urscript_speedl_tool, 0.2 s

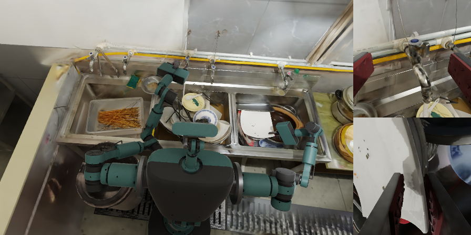R 650 1277 543, -54 80 26, 53 57 -63, 15. L 36 898 802, 38 34 86, 91 2 -42, 62. Camera 1464, 1 89 46, 100 -2 0

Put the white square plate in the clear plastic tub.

speedl(in_tool([-0.015, -0.032, -0.035, 0.45, 0.02, -0.08]), a=5) # right
rq_move(255) # right
speedl(in_tool([-0.064, -0.012, -0.057, -0.15, 0.16, 0.49]), a=5) # left
rq_move(87) # left
